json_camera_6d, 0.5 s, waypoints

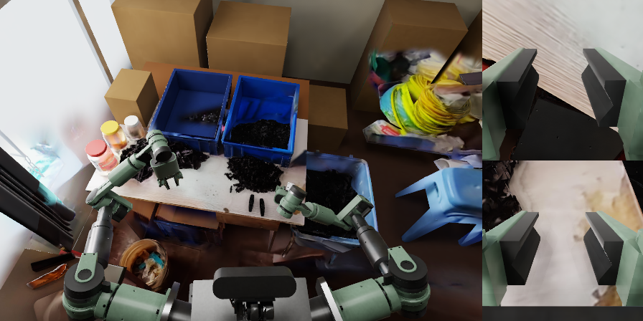R 214 134 1301, 20 -12 97, 95 27 -16, 32. L -304 105 1266, -2 56 83, 90 -35 26, 30. Camera 1188, 1 -56 -83
{"right": {"position": [0.214, 0.134, 1.301], "rotation": [0.246, -0.954, -0.171, 0.949, 0.273, -0.159], "gripper": 0.032}, "left": {"position": [-0.304, 0.105, 1.266], "rotation": [-0.434, -0.750, 0.500, 0.901, -0.349, 0.258], "gripper": 0.030}}

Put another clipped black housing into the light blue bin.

{"right": {"position": [0.046, 0.176, 1.259], "rotation": [0.114, -0.976, -0.188, 0.989, 0.129, -0.068], "gripper": 0.034}, "left": {"position": [-0.304, 0.105, 1.266], "rotation": [-0.434, -0.750, 0.499, 0.901, -0.349, 0.259], "gripper": 0.032}}
